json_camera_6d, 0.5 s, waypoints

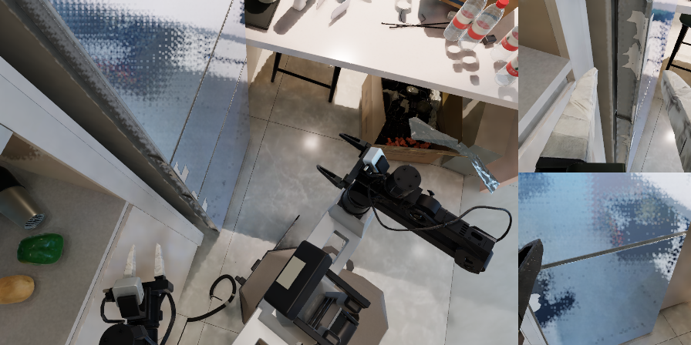R 184 -51 850, -81 -55 21, 59 -76 26, 101. L -231 164 693, -13 -87 47, 99 -11 6, 46. Camera 808, 0 -31 -95
{"right": {"position": [0.184, -0.051, 0.850], "rotation": [-0.017, -0.336, -0.942, 0.589, -0.764, 0.262], "gripper": 0.101}, "left": {"position": [-0.231, 0.164, 0.693], "rotation": [0.003, -0.472, -0.881, 0.992, -0.110, 0.063], "gripper": 0.046}}

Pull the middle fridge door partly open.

{"right": {"position": [0.184, -0.051, 0.850], "rotation": [-0.017, -0.336, -0.942, 0.589, -0.764, 0.262], "gripper": 0.101}, "left": {"position": [-0.220, 0.027, 0.827], "rotation": [0.045, -0.492, -0.869, 0.978, 0.200, -0.063], "gripper": 0.045}}
